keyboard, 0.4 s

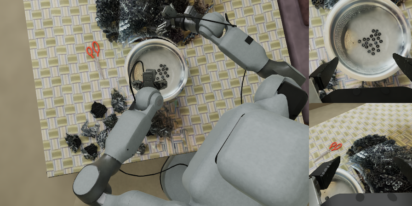R 4 1226 564, -75 56 37, 45 1 89, 100. L -7 1313 296, 0 91 42, 100 0 0, 100. Camera 1482, 1 99 15, 100 -1 0

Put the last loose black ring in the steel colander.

esc
